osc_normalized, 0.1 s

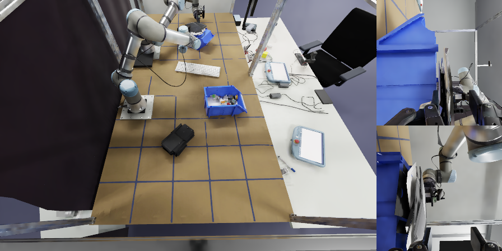R 444 374 227, 20 98 0, 0 0 100, 50. L 556 682 158, 15 -99 4, 1 4 100, 40. Camera 421 -1131 1018, 0 49 -87, 100 -1 -1

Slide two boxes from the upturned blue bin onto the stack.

[0.000, 0.000, 0.000, 0.000, 0.000, 0.000, -0.13, 0.005, -0.030, 0.002, 0.000, 0.000, 0.000, 0.08]
